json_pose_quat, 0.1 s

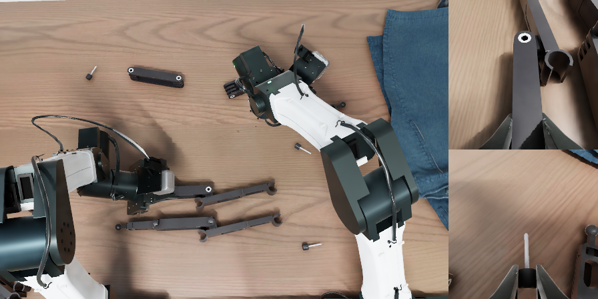R 470 -147 62, 50 -54 -67, -71 -70 3, 13. L 255 142 25, 1 -81 -59, -100 -2 0, 19. Camera 30 19 907, 34 1 -94, -2 -100 -2
{"right": {"position": [0.470, -0.147, 0.062], "rotation": [0.169, 0.845, -0.349, 0.368], "gripper": 0.013}, "left": {"position": [0.255, 0.142, 0.025], "rotation": [0.317, 0.638, -0.623, 0.321], "gripper": 0.019}}

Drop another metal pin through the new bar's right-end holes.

{"right": {"position": [0.449, -0.107, 0.113], "rotation": [0.065, 0.870, -0.366, 0.325], "gripper": 0.009}, "left": {"rotation": [0.318, 0.639, -0.623, 0.321], "gripper": 0.011}}
